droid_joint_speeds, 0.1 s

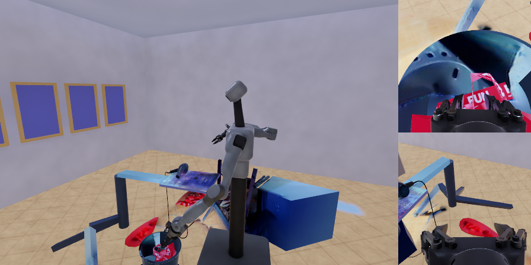R joints 42 -55 -65 123 55 -32 -51, 297 -464 191, 77 29 -57, 35 -94 1, 89. L joints 43 -60 -1 -36 -34 13 10, 500 422 -385, 57 -2 -82, -4 -100 0, 41. Camera -98 1584 738, 25 -95 -21, -97 -26 0

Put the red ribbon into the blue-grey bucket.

[0.00, 0.00, 0.00, 0.00, 0.00, 0.00, 0.00, 0.00, 0.57, 0.38, -0.22, -1.03, -0.21, 0.36, -0.26, 0.55]
